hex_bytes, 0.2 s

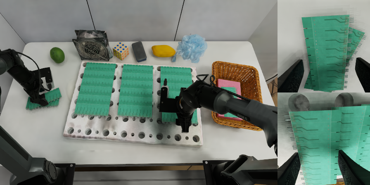R 162 665 236, 1 100 8, 6 -8 100, 60. L -417 700 333, 9 99 -14, 48 -17 -86, 80. Camera 730, 0 89 45, 100 0 0

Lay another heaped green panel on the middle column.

8048208437FA8097F87357FE7FF84180080080031A
